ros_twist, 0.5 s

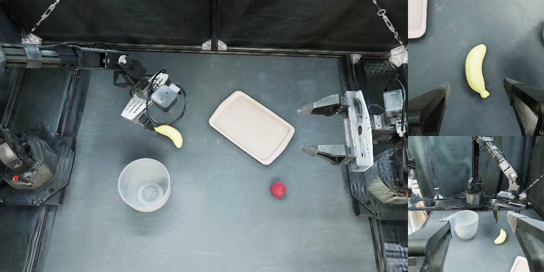R 0 -172 328, 0 100 4, 100 0 -1, 67. L 131 131 80, -24 -40 -88, -85 53 -1, 68. Camera -282 9 902, 41 1 -91, 4 -100 1

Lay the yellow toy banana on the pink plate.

right_twist: {linear: {x: 0.000, y: 0.000, z: 0.000}, angular: {x: 0.00, y: 0.00, z: 0.00}}
right_gripper: {position: 0.067}
left_twist: {linear: {x: 0.001, y: -0.001, z: -0.006}, angular: {x: 0.01, y: 0.02, z: -0.04}}
left_gripper: {position: 0.068}
